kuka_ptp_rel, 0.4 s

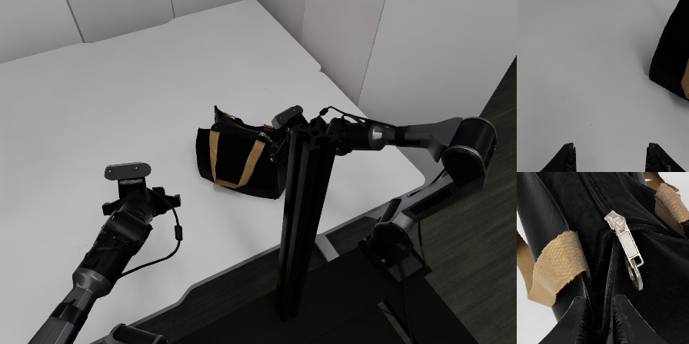R joints 25 71 -37 -15 12 26, 302 -151 181, 66 33 -68, 32 -94 -15, 14. L joints -44 49 -41 33 39 -41, 247 182 262, 73 -26 -63, -33 -94 0, 35. Camera -274 186 937, 55 -28 -79, -45 -89 0

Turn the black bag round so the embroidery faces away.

R: PTP_REL {A1 -6.03, A2 -0.18, A3 0.09, A4 34.18, A5 2.01, A6 -40.07}
R: GRIP(0.0)
L: GRIP(36.1)
